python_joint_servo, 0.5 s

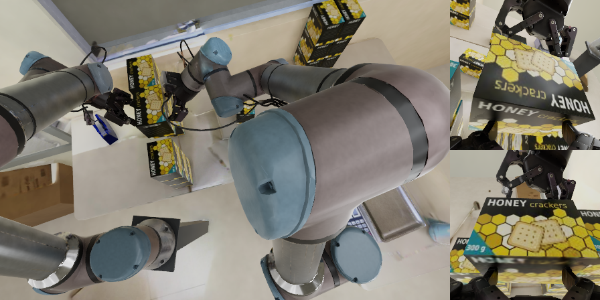R joints 115 -62 108 -147 -50 103, 453 230 491, -10 64 -76, 98 20 3, 88. L joints 107 -71 114 -108 -129 -87, 425 333 488, -18 -68 -71, -90 -18 40, 88. Camera 83 1 1175, 29 4 -96, -1 -100 -4
right.servo_j([2.014, -1.077, 1.893, -2.567, -0.876, 1.806])
right.gripper.move(0.088)
left.servo_j([1.868, -1.241, 1.993, -1.891, -2.254, -1.523])
left.gripper.move(0.088)

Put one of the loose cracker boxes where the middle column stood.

right.servo_j([2.063, -0.988, 1.820, -2.618, -0.880, 1.858])
left.servo_j([1.917, -1.168, 1.949, -1.889, -2.261, -1.467])
